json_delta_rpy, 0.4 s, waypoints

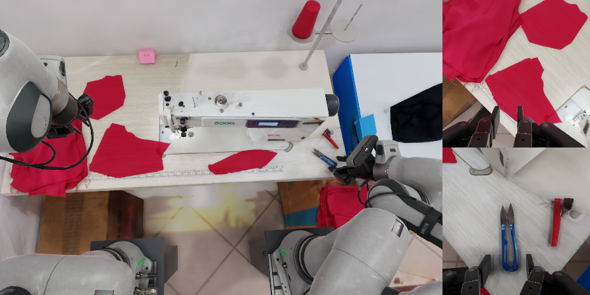R 290 -454 20, 34 33 -88, 71 -71 0, 50. L 369 338 258, 7 8 -99, 71 -70 0, 26. Camera 79 2 926, 31 -5 -95, -6 -100 4

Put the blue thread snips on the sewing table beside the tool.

{"right": {"position": {"x": -21.3, "y": -17.5, "z": 60.0}, "rotation": {"roll": -0.1, "pitch": 0.3, "yaw": 0.3}}, "left": {"position": {"x": 0.1, "y": 0.0, "z": 0.0}, "rotation": {"roll": 0.0, "pitch": 0.0, "yaw": 0.2}}}
